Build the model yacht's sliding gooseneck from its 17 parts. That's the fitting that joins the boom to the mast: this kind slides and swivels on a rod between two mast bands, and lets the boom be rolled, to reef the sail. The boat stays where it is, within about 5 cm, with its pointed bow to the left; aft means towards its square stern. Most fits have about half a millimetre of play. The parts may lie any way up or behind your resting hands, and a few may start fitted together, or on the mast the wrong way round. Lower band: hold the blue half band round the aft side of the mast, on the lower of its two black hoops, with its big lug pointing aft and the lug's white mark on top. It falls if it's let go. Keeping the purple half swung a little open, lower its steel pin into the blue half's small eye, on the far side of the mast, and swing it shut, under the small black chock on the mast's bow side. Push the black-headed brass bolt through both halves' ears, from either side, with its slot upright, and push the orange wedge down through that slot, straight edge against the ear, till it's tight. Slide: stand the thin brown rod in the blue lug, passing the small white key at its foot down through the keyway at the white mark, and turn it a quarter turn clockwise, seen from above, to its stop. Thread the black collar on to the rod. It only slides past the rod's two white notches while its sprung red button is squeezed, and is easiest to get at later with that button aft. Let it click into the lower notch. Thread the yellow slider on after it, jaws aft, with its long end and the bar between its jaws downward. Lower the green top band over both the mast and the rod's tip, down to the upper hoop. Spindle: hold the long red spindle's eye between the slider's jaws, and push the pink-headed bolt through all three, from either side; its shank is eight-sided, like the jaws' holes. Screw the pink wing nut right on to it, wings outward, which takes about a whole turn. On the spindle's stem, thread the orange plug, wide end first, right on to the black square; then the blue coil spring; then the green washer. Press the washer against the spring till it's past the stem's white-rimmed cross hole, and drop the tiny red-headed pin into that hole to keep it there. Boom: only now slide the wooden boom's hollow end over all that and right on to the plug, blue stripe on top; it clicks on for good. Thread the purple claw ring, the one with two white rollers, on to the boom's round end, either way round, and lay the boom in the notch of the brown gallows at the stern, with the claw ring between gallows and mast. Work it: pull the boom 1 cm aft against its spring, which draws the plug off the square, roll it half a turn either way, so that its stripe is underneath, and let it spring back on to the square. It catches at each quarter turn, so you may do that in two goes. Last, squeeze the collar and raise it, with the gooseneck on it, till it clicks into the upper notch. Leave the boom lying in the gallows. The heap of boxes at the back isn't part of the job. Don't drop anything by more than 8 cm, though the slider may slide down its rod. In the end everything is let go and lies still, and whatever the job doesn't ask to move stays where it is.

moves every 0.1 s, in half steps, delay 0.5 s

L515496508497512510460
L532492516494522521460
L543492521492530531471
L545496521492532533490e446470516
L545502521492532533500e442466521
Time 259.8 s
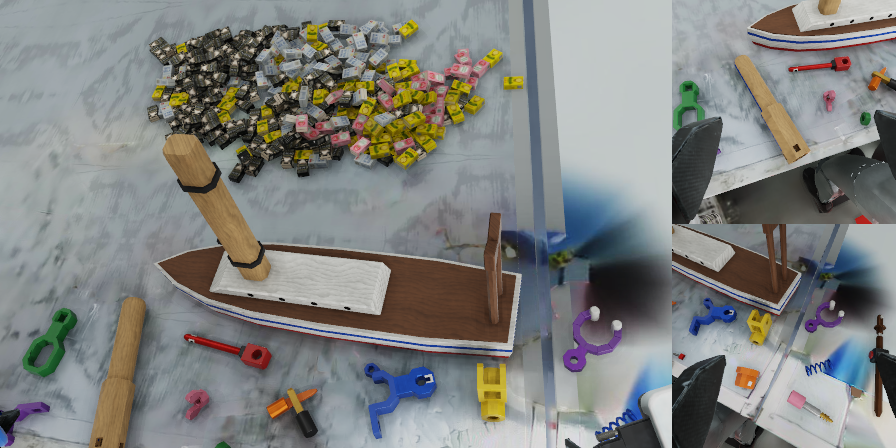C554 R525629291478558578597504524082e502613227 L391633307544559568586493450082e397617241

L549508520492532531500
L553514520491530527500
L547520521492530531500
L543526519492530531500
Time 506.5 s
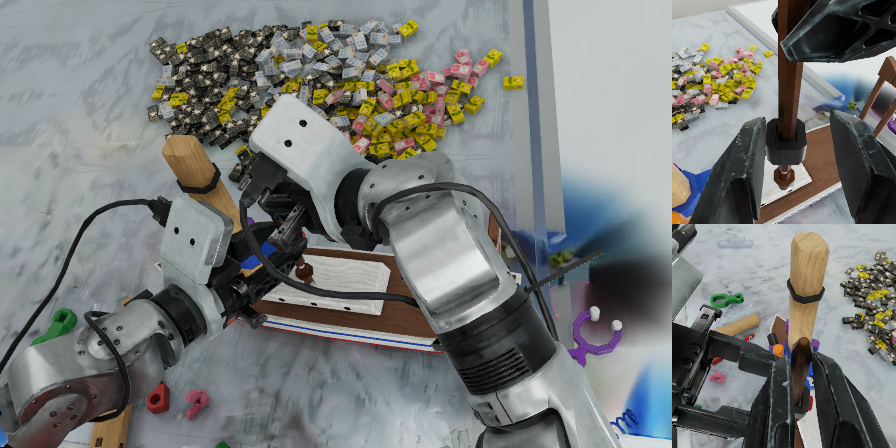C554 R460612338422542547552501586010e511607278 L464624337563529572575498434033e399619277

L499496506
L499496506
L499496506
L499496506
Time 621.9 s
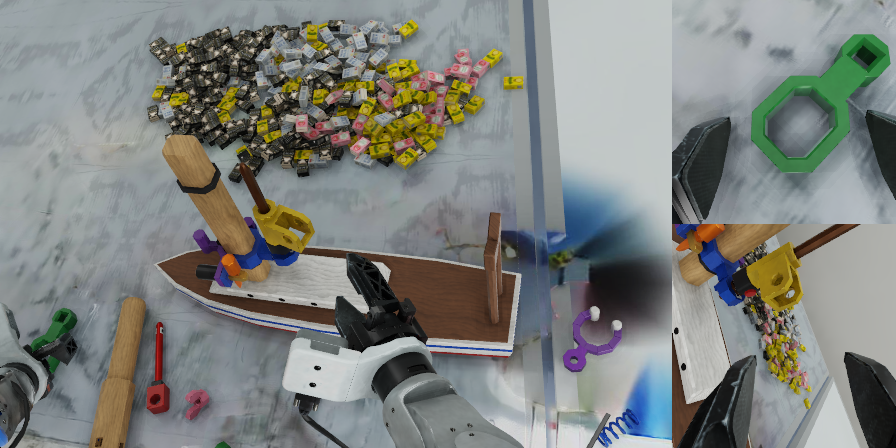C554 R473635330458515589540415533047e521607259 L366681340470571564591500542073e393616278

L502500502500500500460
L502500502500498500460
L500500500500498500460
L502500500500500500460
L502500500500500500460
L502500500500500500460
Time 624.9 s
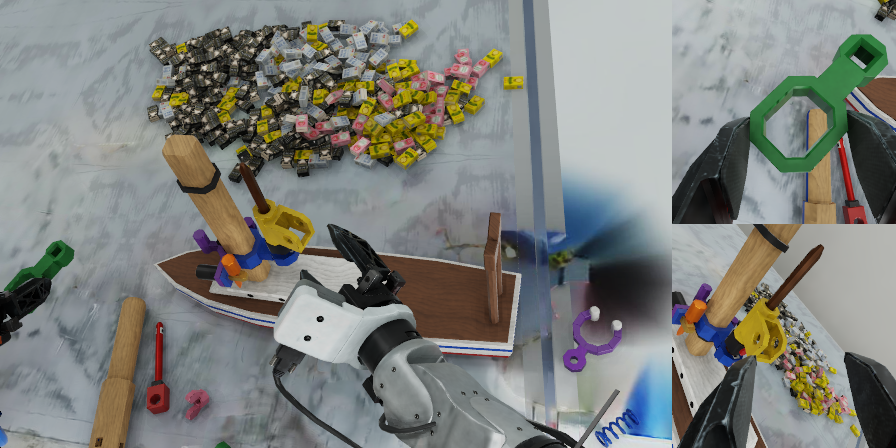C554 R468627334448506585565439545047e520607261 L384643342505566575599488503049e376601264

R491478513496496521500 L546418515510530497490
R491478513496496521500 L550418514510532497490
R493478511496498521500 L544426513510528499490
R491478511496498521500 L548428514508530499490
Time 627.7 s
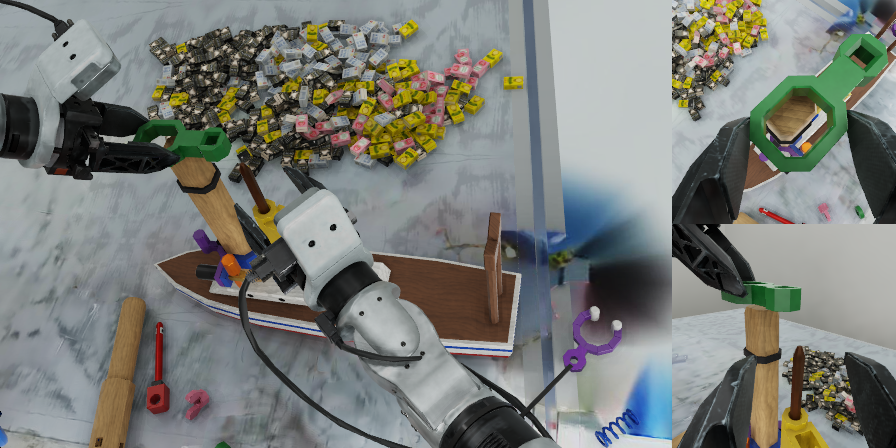C554 R459612341441484579581499559047e512612267 L440607352560572536552499415049e388579301

R498492502 L503480510506498497490
R498492502 L501480510506498497490
R498492502 L501478510505498495490
R498492502 L501478512505498495490
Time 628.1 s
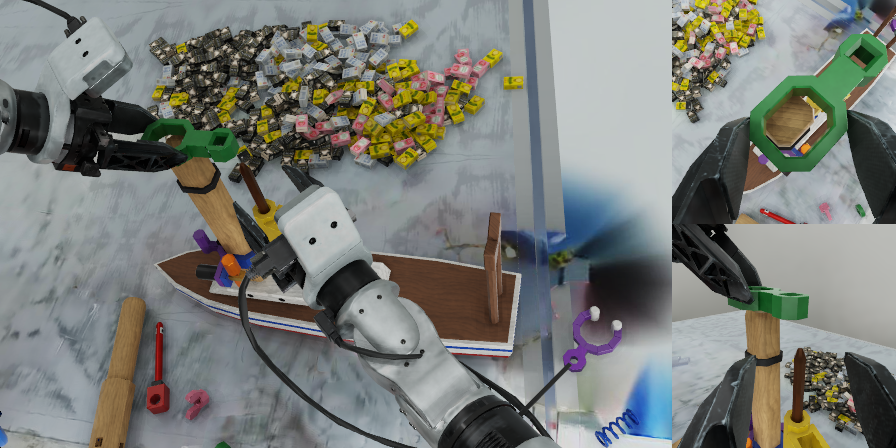C554 R459611341441483579580501560047e512612267 L441607352559573534550500414049e390579303

R498492502 L501478512505498495490
R498494502 L501478512505498495490
R498496502 L501476512505498495490
L503476512505498495490
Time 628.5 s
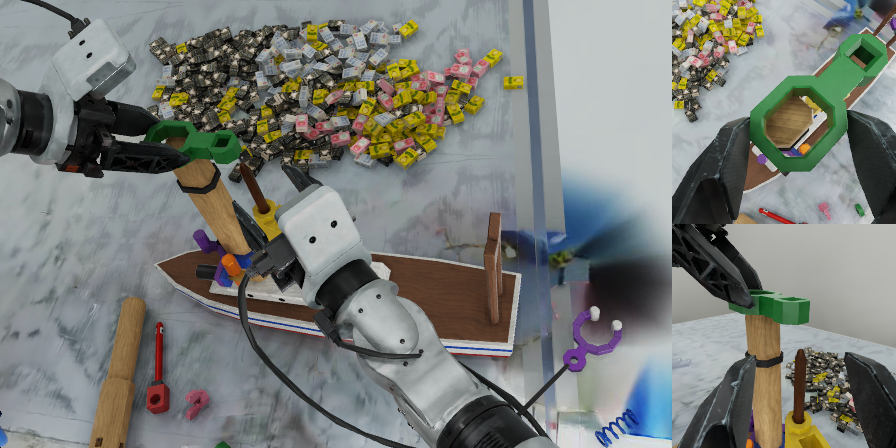C554 R459611341441483579580502560047e512612267 L442608352559573534550499414049e390579303

L503478512505498495490
L503478510505498495490
L501478510505498495490
L501478510505498495490
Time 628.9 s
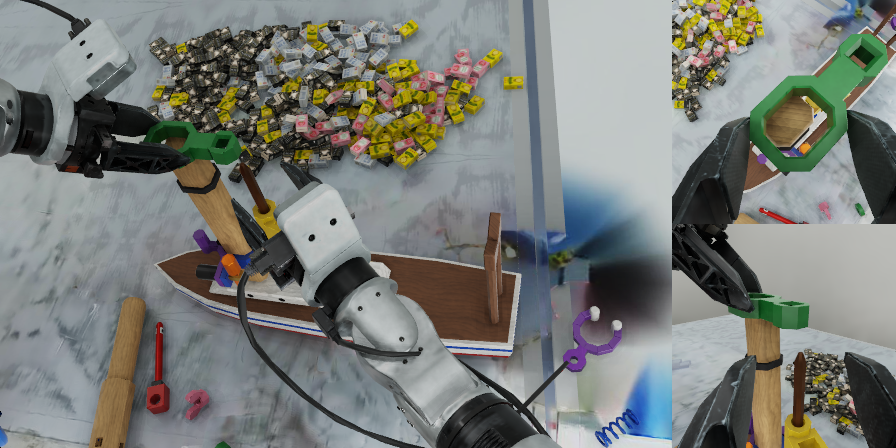C554 R459611342441482579580502560047e512612268 L442608352559573534550499414049e390579303

L501478510505498495490
L501478512505498495490
L501478512505498495490
L501478512505498495490
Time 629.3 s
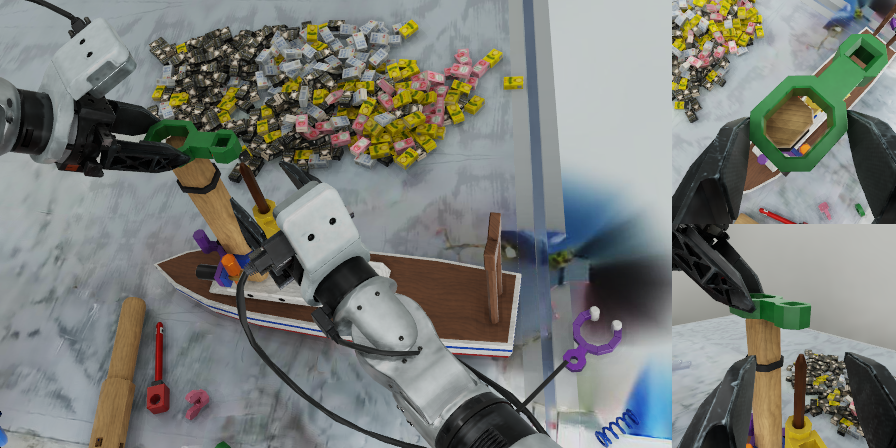C554 R459610342441482579580502560047e512612268 L442608353559573534550499414049e390579303

L501478510505498495490
L501478510505498495490
L501478510507498495490
L501478512505498495490
L501478512505498495490
L501476512505498495490
L503478510505498495490
L503478510505498495490
L504476514505498495490
L504474514505498495490
L502476514505498495490
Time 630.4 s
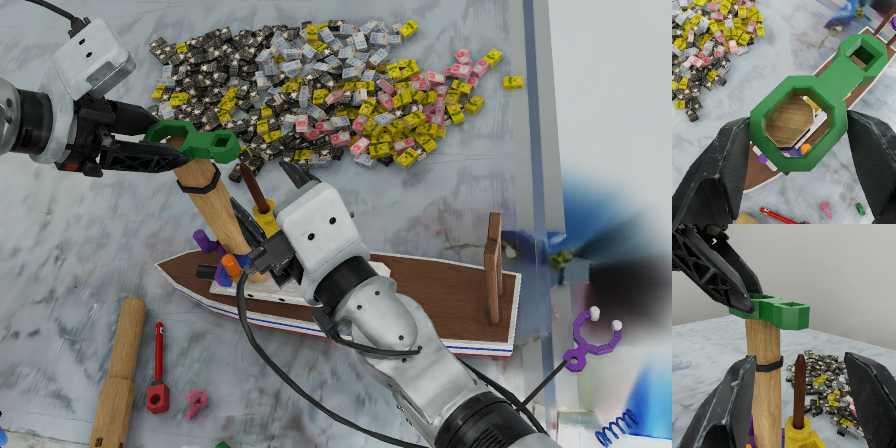C554 R459610342441482579580502560047e512612268 L441608353559573534550500414049e390579303

L501478512505498495490
L503478512505498495490
L503478512505498495490
L503478512505498495490
L501478510505498495490
L503478510505498495490
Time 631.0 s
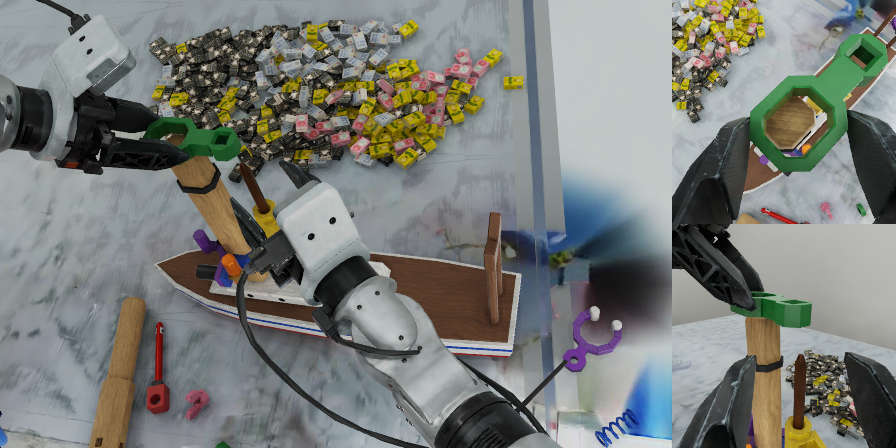C554 R459610342441482579580502560047e512612268 L442607353559573534550500413049e391579303

L503476510505498495490
L501478510505498495490
L501478510505498493490
L503476512505498493490
L501476512505498493490
L501476512505498495490
L503476510507500495490
L501476512507498495490
L503478512505498495490
L501478512505498495490
L501478510505498495490
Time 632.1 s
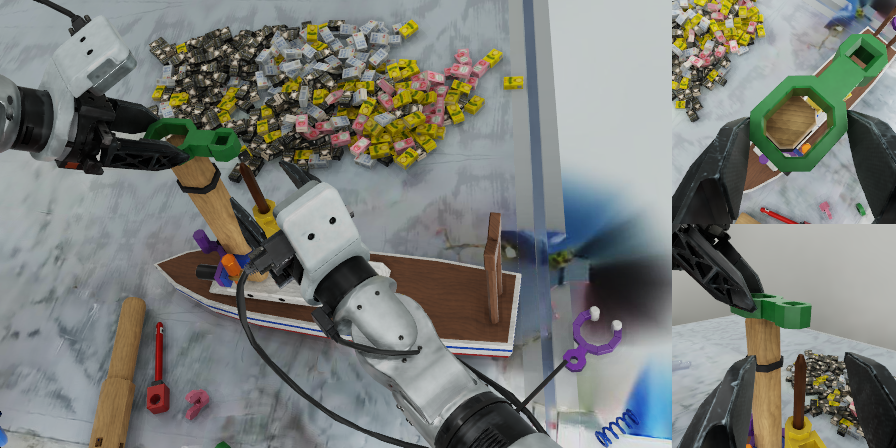C554 R459610342441482579580502560047e512612268 L442607353559574534550499414049e391579303

L501478510505498495490
L501478510505498495490
L499478512505498495490
L501478510505498495490
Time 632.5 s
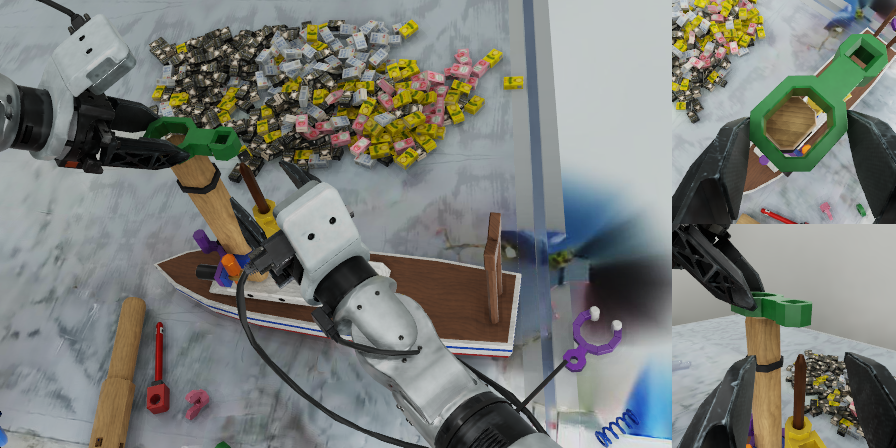C554 R459610342441482579580502560047e512612268 L442607353559573534550500413049e391579303

L499478512505496495490
L501478512505496495490
L501478512505498495490
L501478510505498493490
L503476510505498493490
L503476510505498495490
L501476510505498495490
L503478510505498495490
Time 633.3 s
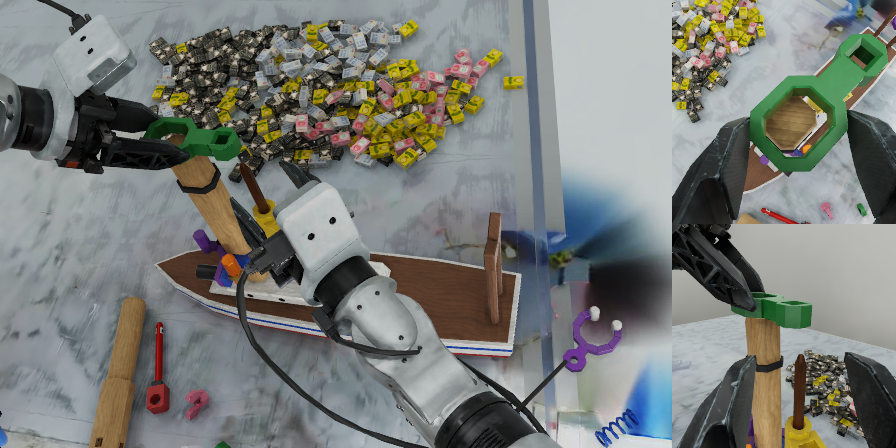C554 R459610342441482579580502560047e512612268 L442607353559574534550500414049e391579303

L503478510505498493490
L501478510505498493490
L501478510505498493490
L503476510505498493490
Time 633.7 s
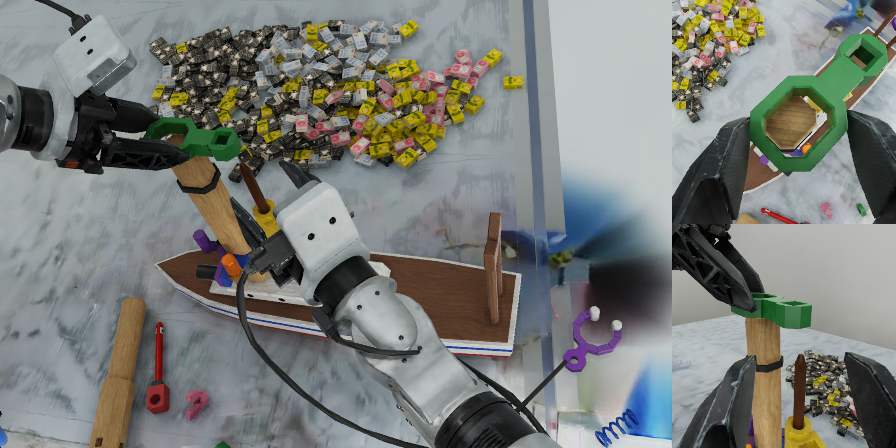C554 R459610342441482579580502560047e512612268 L441607353559574534550500414049e391579303

L503476510505498495490
L504476514507498493490
L504478518509496491490
L504476518509496491490
L504476514509498491490
L505474511507498493490
L505476509507498493490
L503476510505498493490
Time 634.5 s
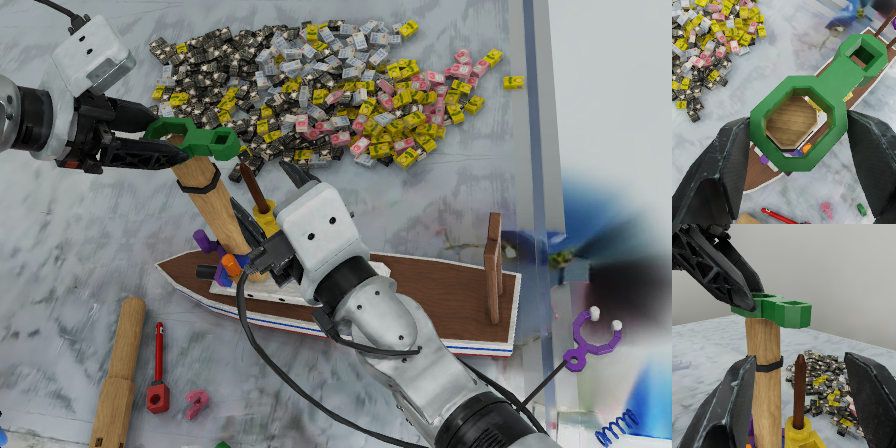C554 R459610342441482579580502560047e512612268 L441607353559573534550500414049e391579303

L505476507505500493490
L503476508505500493490
L503476510505500493490
L503476510505498493490
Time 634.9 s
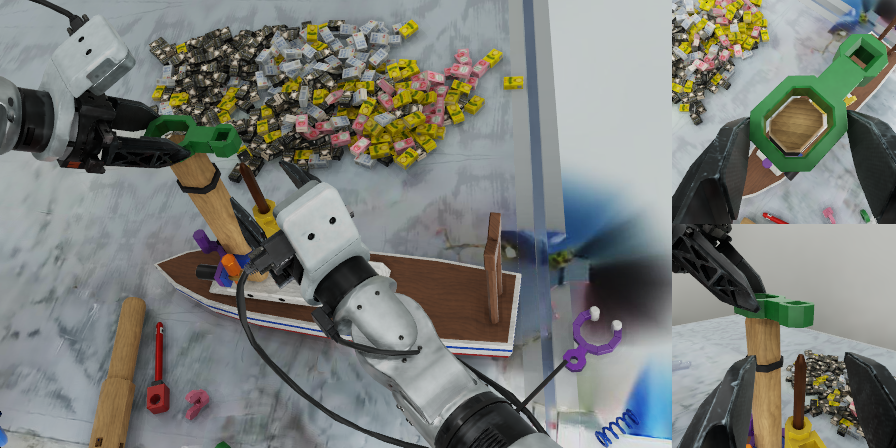C554 R459610342441482579580502560047e512612268 L441608354559572536551501414049e390580303

L501478510505498495490
L501478510505498495490
L501478510505498495490
L503478508505498495490
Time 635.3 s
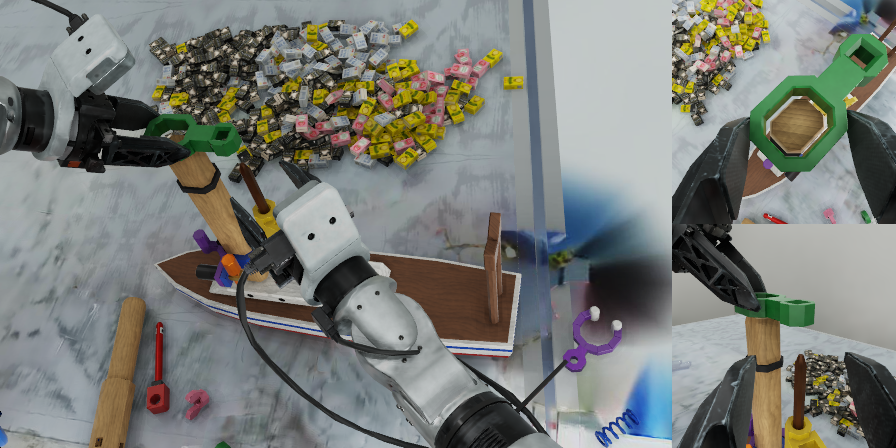C554 R459610342441482579580502560047e512612268 L441607354560572536551501414049e390580303

L503478510505498495490
L503478508504498496490
L503478508504500496490
L503478508503500494490
L503478510505498493490
L503476512507498495490
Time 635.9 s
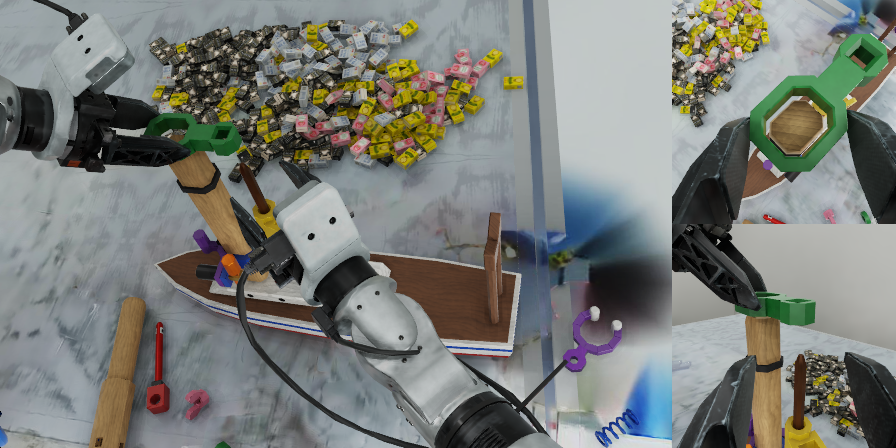C554 R459610342441482579580502560047e512612268 L442607354560571536551501414049e390580303

L503478510505498495490
L503476508505498495490
L503476508505498495490
L505476507505500493490
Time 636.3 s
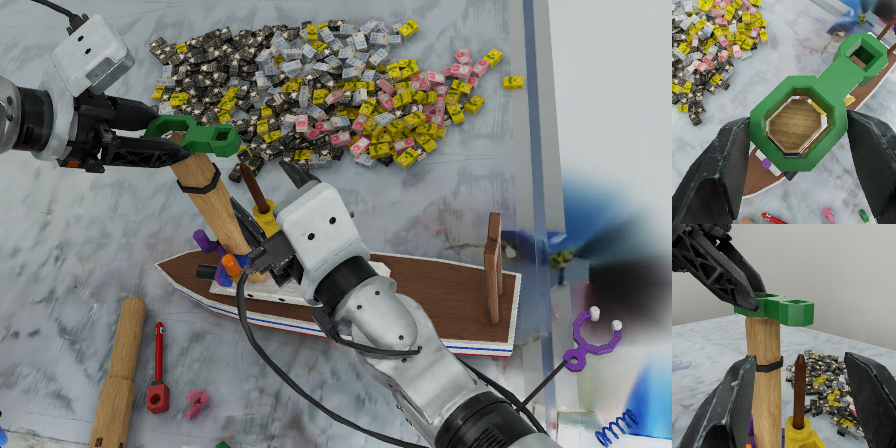C554 R459610342441482579580502560047e512612268 L442607354560572535551500414049e390580303

L505476509505500493490
L505476509505500493490
L503476510505498495490
L503476510507498495490
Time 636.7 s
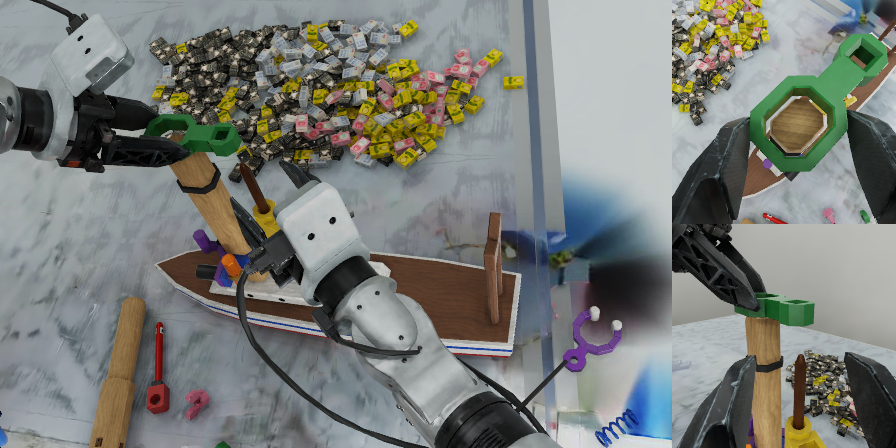C554 R459610342441482579580502560047e512612268 L441608354559572536551500414049e390580303

L503480510505498495490
L505482509505500493490
L505486507505500493490
L505490509505498495490
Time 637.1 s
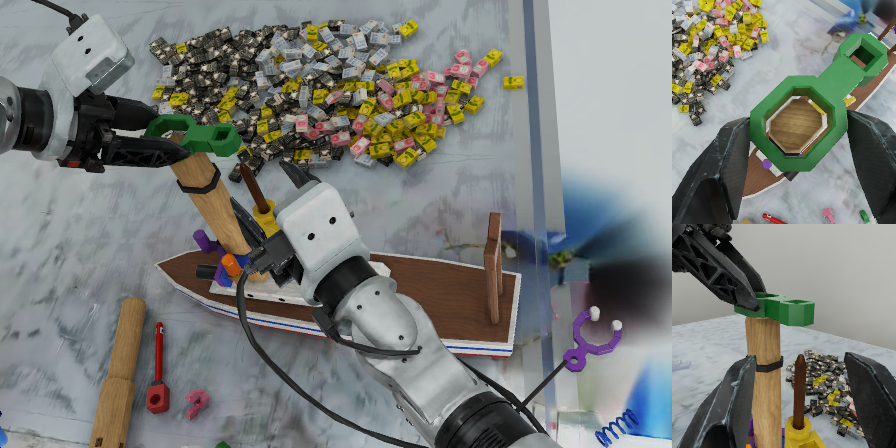C554 R459610342441482579580502560047e512612268 L441607354560572536551500414049e390580303

L503490510505498495490
L505488509505498495490
L503488508505500495490
L503490508505500495490
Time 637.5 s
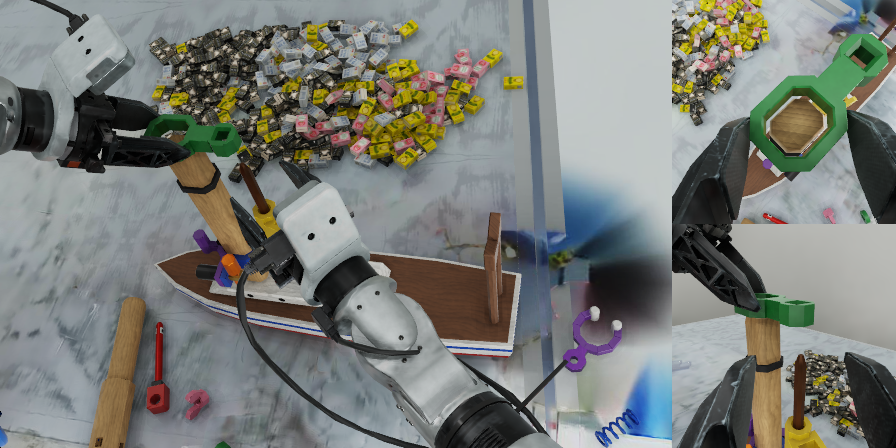C554 R459610342441482579580502560047e512612268 L441608354560572536551500414049e390580303

L503492508505500495490
L501492508505498495490
L501492508504498496490
L501492508
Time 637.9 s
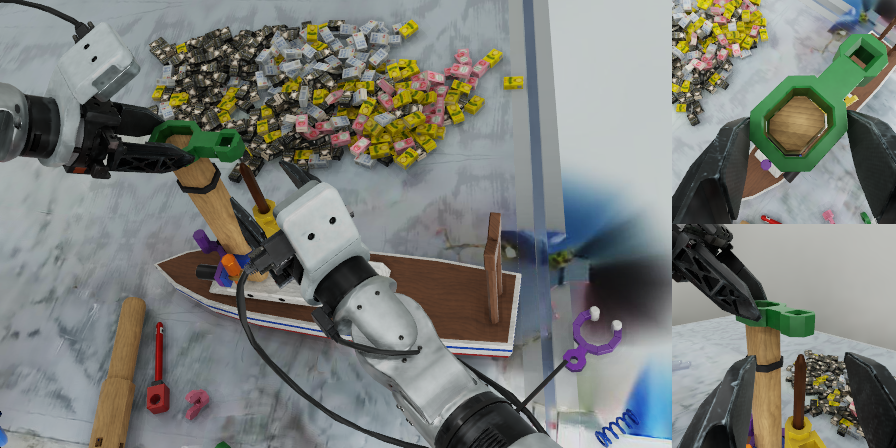C554 R459610342441482579580502560047e512612268 L442610354560572536551500414049e390581303

L501494508
L501496508
L501496508
L501496508
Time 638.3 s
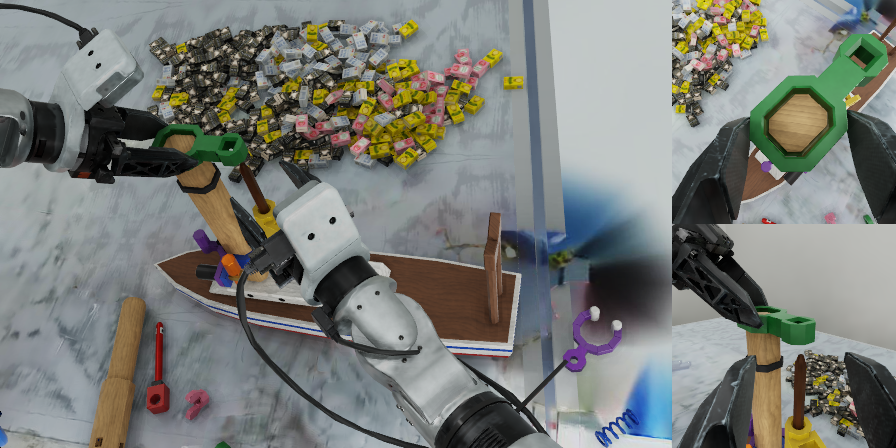C554 R459610342441482579580502560047e512612268 L442611354560571536551500414049e390582302

L501496508
L501496508
L501498506
L501498506
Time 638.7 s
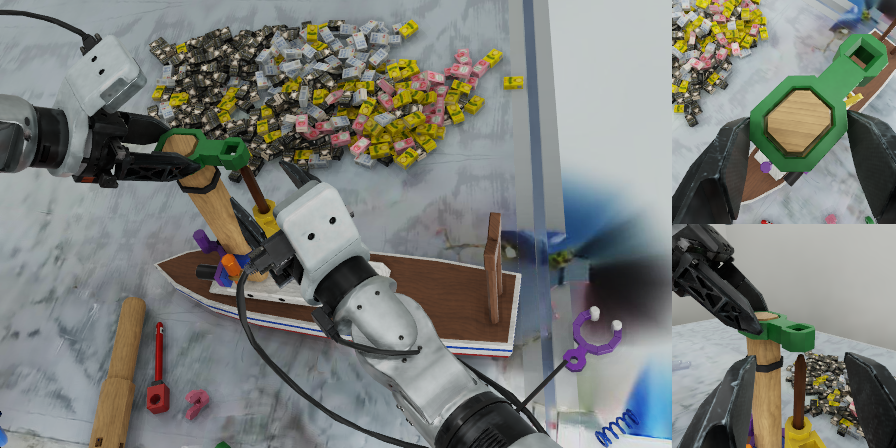C554 R459610342441482579580502560047e512612268 L442613354560571536551500414049e390583302

L501498506
L501498506
L501498506
L499500506
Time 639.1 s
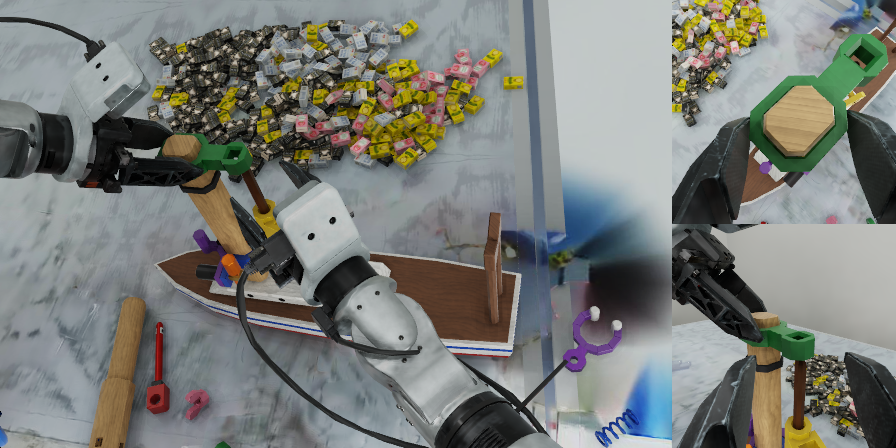C554 R459610342441482579580502560047e512612268 L442615354561571536551500414049e390584302

L501500506
L501500506
L501500506
L501500506
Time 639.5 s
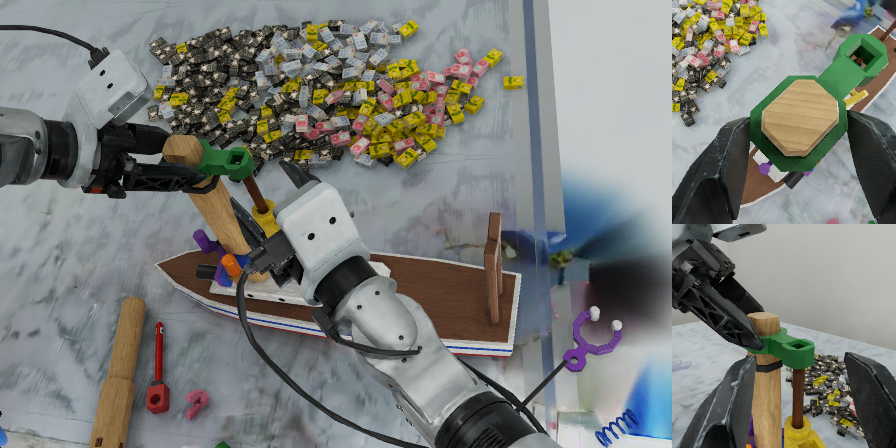C554 R459610342441482579580502560047e512612268 L442616354561570537551500414049e390585301

L501502506
L501504506500498500490
L499500506
L498498504
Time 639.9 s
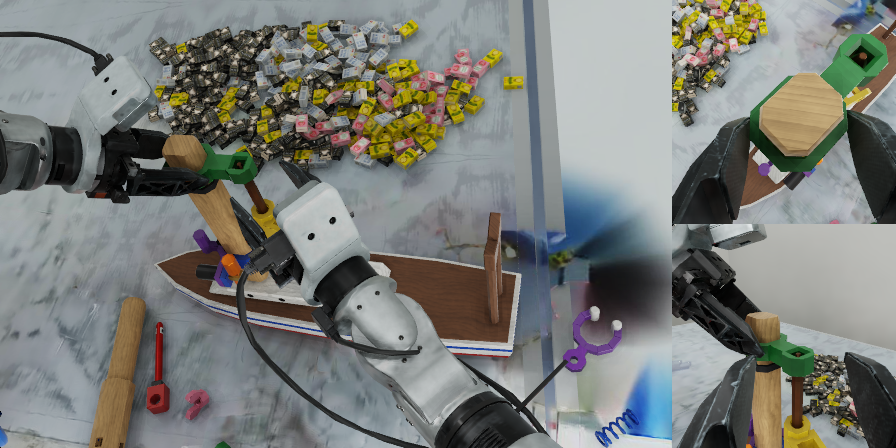C554 R459610342441482579580502560047e512612268 L442618354561570537551501414049e389586301

L500494504
L501494506
L499494506
L499492506
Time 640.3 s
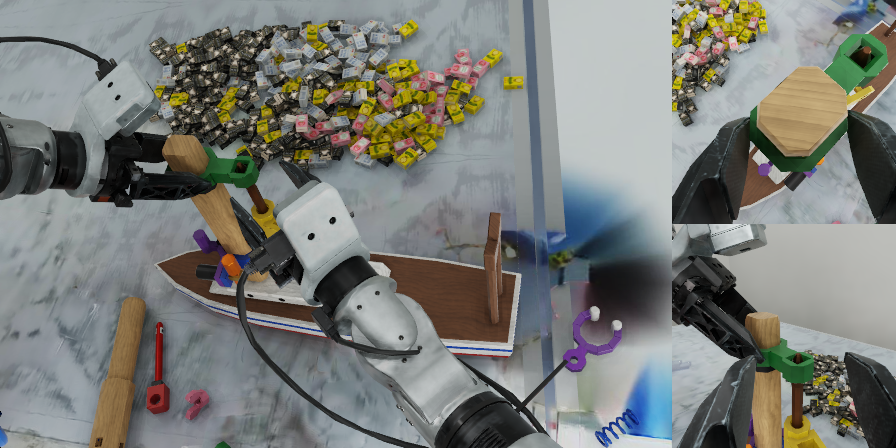C554 R459610342441482579580502560047e512612268 L442620354561571537551501414049e390587301

L499494506
L499494506
L499492506
L499494506
L499494506
L501494506
L499494506
L499494506
L501486508
L501480510
L501482510
L501482510
L501482510
L501482510
L501482510
L501484510505498495490
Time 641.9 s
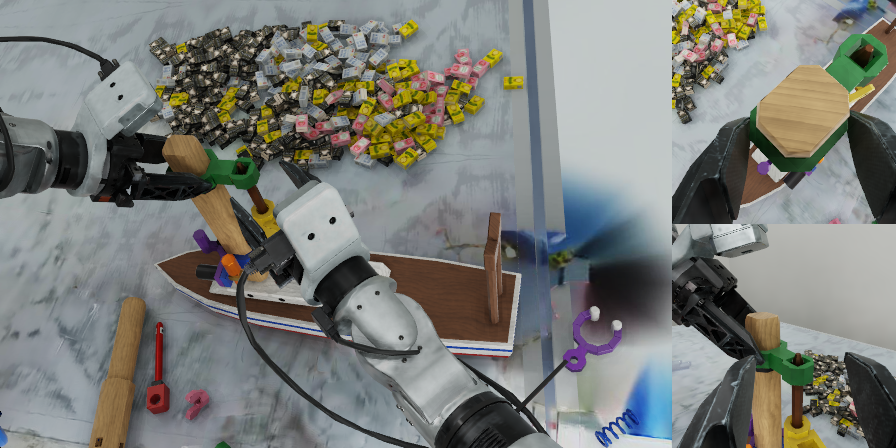C554 R459610342441482579580502560047e512612268 L442620354560572536551500414049e390587301

L501484510506498497490
L501484508506500497490
L501486508
L501484508
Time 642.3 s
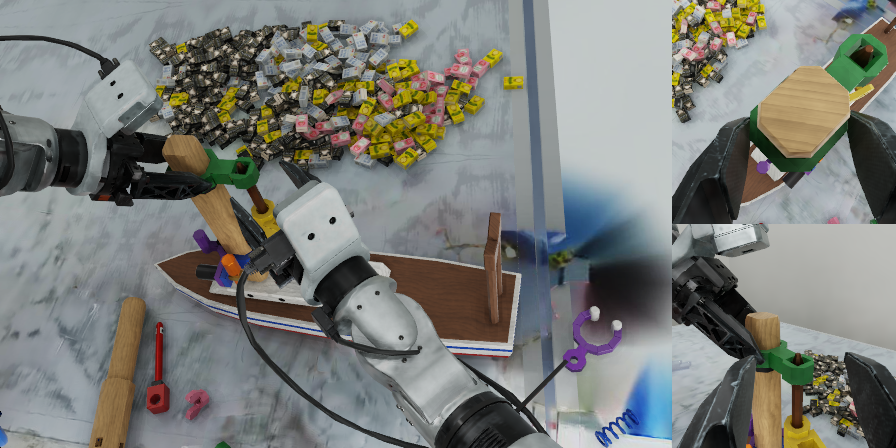C554 R459610342441482579580502560047e512612268 L442620354560572535551500414049e390586302

L501488508506500497514
L503490506504500498513
L503490506506500497511
L498496504
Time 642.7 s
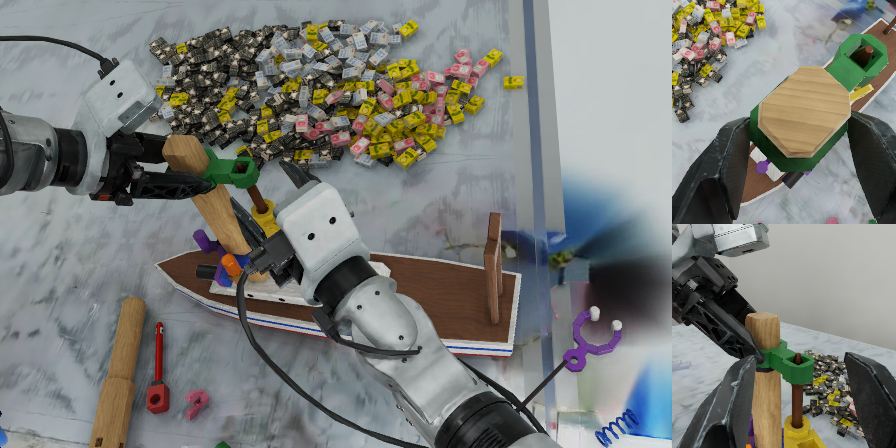C554 R459610342441482579580502560047e512612268 L442620354560572535551499414049e390586302

L500496502
L500496502
hold
R523498507497514506495 L491488495
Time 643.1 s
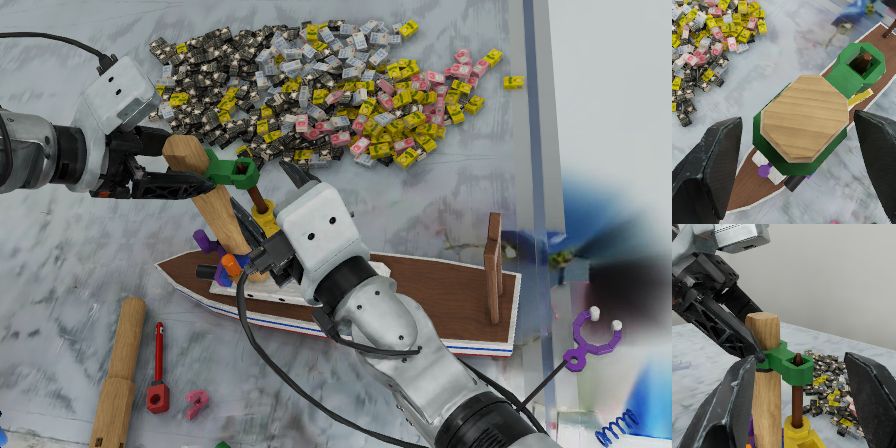C554 R459610342441482579580502560047e512612268 L442619355561571536551500414060e390586302

R546496517492528515495 L483478490
R565496519486538522500 L478472484
R569498518484540522500 L480474482
R570502514484540522500 L478484480498492496500
R572506512484538522500 L475494477497486494500
R573512507483538524500 L473504475495480495500
